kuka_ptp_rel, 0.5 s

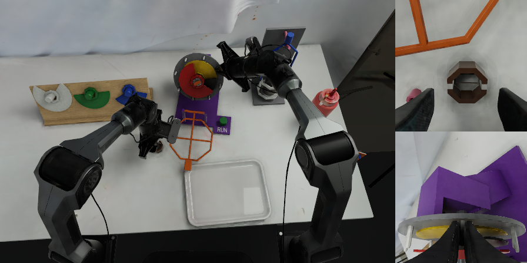R joints 16 121 -102 34 42 39, 525 -85 184, 49 51 -70, -49 -50 -71, 5. L joints -26 116 -77 -2 56 81, 336 134 49, -1 1 -100, -96 26 1, 57. Camera -5 -8 871, 42 0 -91, -2 -100 -1

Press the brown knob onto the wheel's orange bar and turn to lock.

R: GRIP(0.0)
L: PTP_REL {A1 -0.25, A2 2.92, A3 3.03, A4 -0.25, A5 -5.96, A6 -0.03}
L: GRIP(57.6)
